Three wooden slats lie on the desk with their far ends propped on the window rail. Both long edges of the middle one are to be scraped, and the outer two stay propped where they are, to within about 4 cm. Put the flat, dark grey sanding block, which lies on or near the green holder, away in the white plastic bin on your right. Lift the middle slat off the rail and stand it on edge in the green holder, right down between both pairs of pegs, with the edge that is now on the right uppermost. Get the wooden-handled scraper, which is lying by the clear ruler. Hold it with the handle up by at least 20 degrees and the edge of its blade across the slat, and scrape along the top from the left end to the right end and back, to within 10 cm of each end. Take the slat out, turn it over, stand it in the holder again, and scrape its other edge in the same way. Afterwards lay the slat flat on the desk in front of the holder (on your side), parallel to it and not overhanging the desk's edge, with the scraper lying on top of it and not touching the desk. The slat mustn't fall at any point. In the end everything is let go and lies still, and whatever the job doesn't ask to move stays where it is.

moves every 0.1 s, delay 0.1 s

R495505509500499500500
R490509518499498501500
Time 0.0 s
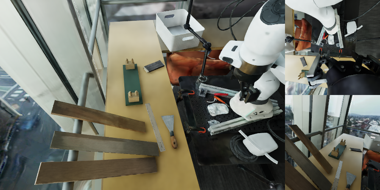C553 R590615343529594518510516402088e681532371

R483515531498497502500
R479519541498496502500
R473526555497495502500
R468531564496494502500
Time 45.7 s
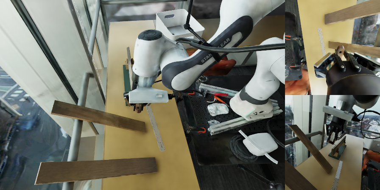C553 R492649342487598487402485488031e606532365

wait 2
R501507499498500499490
R501513499496499499490
R500515504495499499490
R499514510496499499490
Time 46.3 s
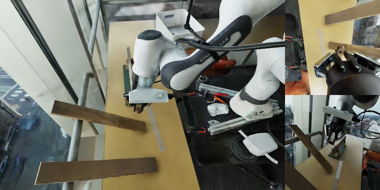C553 R492650341488598485402486488031e606532365

R496511524496500500490
R494509538496500500490
R493509552496500500490
R492510560496500499490
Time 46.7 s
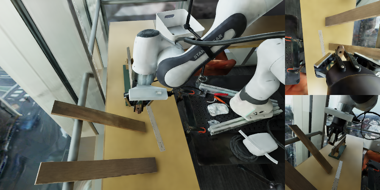C553 R492651344488597479402486488031e605533366

R493508558496500499490
R492505551496499499490
R491503547496499499490
R491502545496499499490
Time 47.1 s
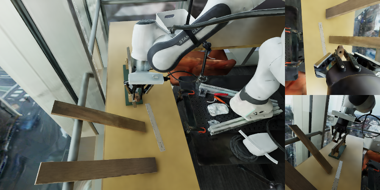C553 R491652361489596475402486488031e603534371

R491502544496500500490
R491503546496500500490
R491503547497500499490
R491503548497500499490
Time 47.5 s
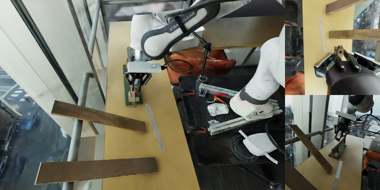C553 R489652374490595471402486488031e601535375

R490503548
R490503547497500499490
R490504548497500499490
R490504548497500499490
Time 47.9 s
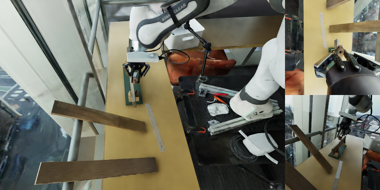C553 R488651388490595469402486488031e598537379

R489504548497500500490
R489504549497500500490
R490504549497501499490
R490504550497501499490
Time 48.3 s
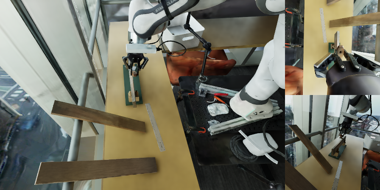C553 R486651401491594466402486487031e595540384

R489504550497501499490
R489505550497500499490
R489505550497500499490
R488505551497501499490
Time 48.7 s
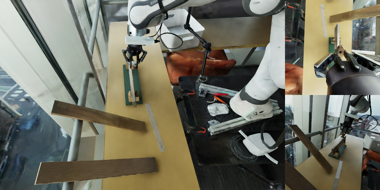C553 R485651414491593463402486487031e591545390

R488505552497501499490
R488505553
R488505550497501500490
R489505548
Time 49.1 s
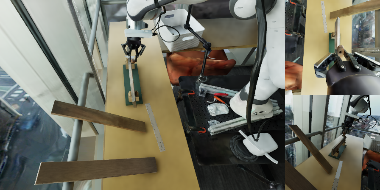C553 R483651427492592461402486487031e588551396

R490505538498501499490
R491505530498501499490
R494503508497501499490
R497501491496501499490
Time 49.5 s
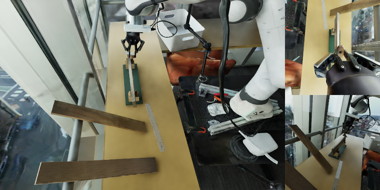C553 R482650435493591458402486487031e585557401

R500500476495501499490
R502498465494501499490
R505498458494501499490
R509497454495502499490
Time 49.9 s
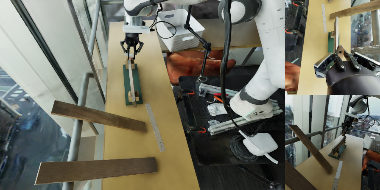C553 R481650429494588454402486486031e584557401

R512496453496503499490
R513496453497503499490
R514496454498504499490
R514497455498505498490
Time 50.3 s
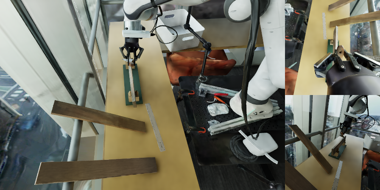C553 R482650415495586449402485484031e586553397

R514498455499505498490
R513499456499505498490
R513499456499505499490
R513499456499505499490
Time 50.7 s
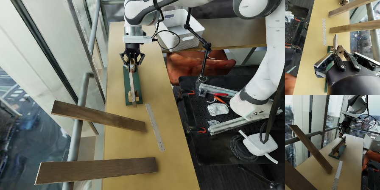C553 R483649401496584446402485484031e588548393

R514499456499505499490
R514499456500505498490
R514499456500505498490
R513499456500505498490
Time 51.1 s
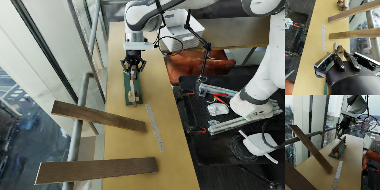C553 R485649387497582443403485484031e591545389

R513499457500505498490
R513499458500505498490
R513500458499505498490
R513500458499505499490
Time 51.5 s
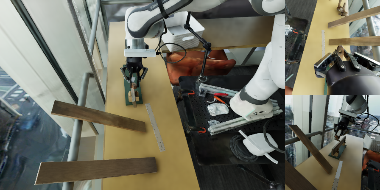C553 R487649373498580441403485484031e593542385

R513500458499505498490
R513500458499505498490
R513500457499505498490
R512500458499505498490
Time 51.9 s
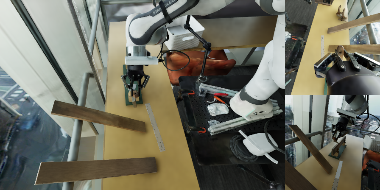C553 R489648360498578437402485484031e595540382

R512500459499505498490
R512500460499505498490
R511501469500505498490
R510501477500505498490
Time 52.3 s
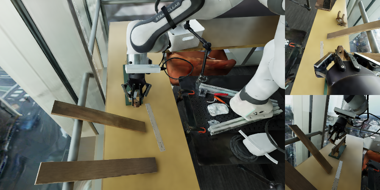C553 R491648346498575434402484484031e596539379

R508501489501505498490
R507501497502505498490
R506501502503505498490
R505501503503505498490
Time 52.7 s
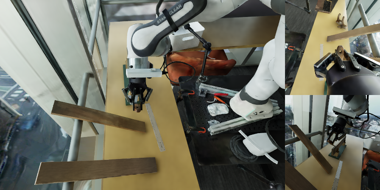C553 R492648341499574433402484485031e596539377

R505501503503505498490
R505501503503505498490
R505501502502504499490
R505500502
R504500502
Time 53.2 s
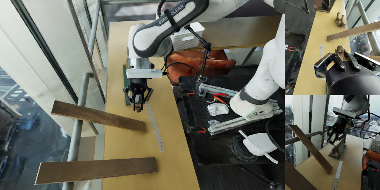C553 R492648341497575434402486488031e597538377

R502500502
R500500503
R499501502
R498501501
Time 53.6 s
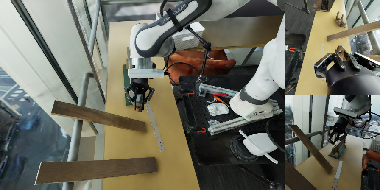C553 R493648342496576435402486489031e599537377

hold
hold
hold
hold
hold
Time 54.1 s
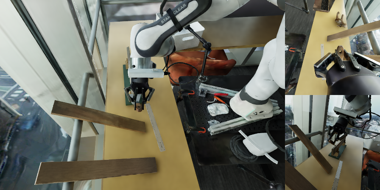C553 R493648342496576435402486489031e599536377

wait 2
R504496498
R509490495
R523485489502499500490
R536481484503499499490
R552493479507500499490
R563507476511502498490
R573525473516503498490
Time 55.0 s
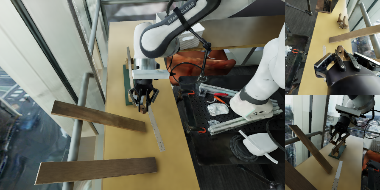C553 R500646337498577436402487487031e604534375

R580537471519503497490
R582545472520503497490
R581548475521503498490
R574554480521504498490
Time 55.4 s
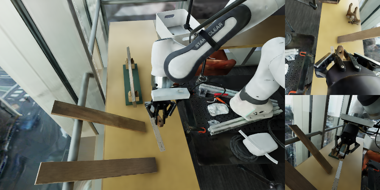C553 R520658327500586449401492486031e612529369

R566560484521504499490
R548567492519504499490
R532574497517503499490
R516575502514503498490
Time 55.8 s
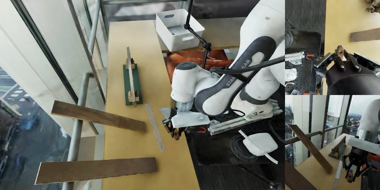C553 R538675320501595468401496487031e613530363

R505574504512503498490
R499564505508503498490
R495554504505503499490
R494539503503502500490
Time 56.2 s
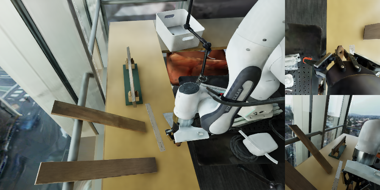C553 R542694320503598479401500488031e600537359

R494529503
R495517503
R496509503
R496504504
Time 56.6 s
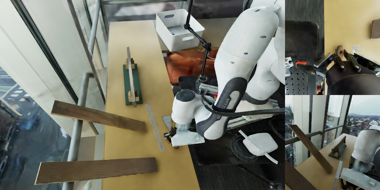C553 R541703320503598479401501489031e592543358

R497502504
R498501504
R500501503
hold
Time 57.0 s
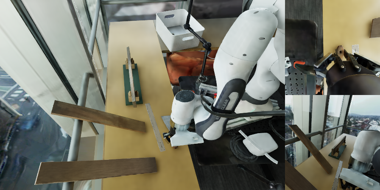C553 R540703321502598480401500489031e592543357

hold
hold
hold
hold
R501500500500500500540
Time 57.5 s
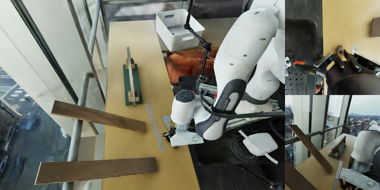C553 R540703321502598481401500489031e592543357

R501499500500500500540
R501499500500500500540
R501499500500500500540
R501491500500500500539
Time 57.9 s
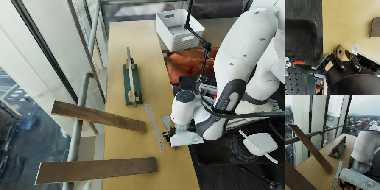C553 R540703321502598481401500489053e592543357

R501483500500500500529
R501464501500500500520
R502447502500500499510
R502430513498501497500
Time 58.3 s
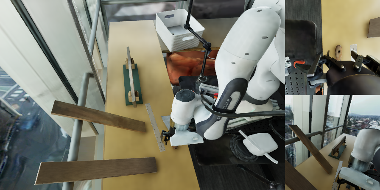C553 R539700320501598481401499490087e594541357

R501418524495501496500
R498417544491503494500
R495421560488503493500
R491430571484504495500
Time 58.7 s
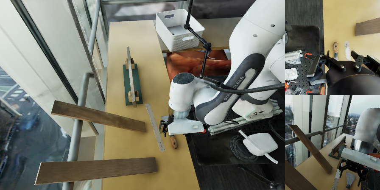C553 R536681327504597477400502492087e608532362

R487438573480504498500
R482447571476504505500
R477453568474503510500
R471461569474503518500
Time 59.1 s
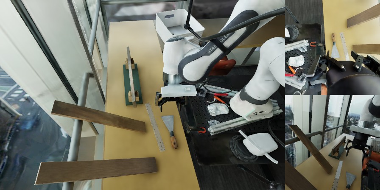C553 R531664351503592461400502499087e619527371

R467467569474504525500
R463475571478505533500
R460482572481506539500
R457493572488507543500
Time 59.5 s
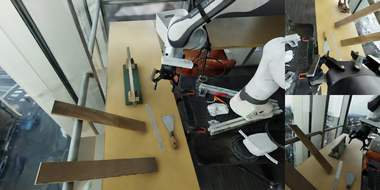C553 R523655374478579443403479508087e621527378

R455501572494508546500
R453511571501510546500
R452518571507511546500
R451525571513513545500
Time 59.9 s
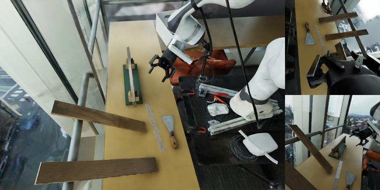C553 R513654395441557443422440519087e615530385

R450531572518516543500
R451537572523518540500
R452541571526520536500
R456543564526519531500
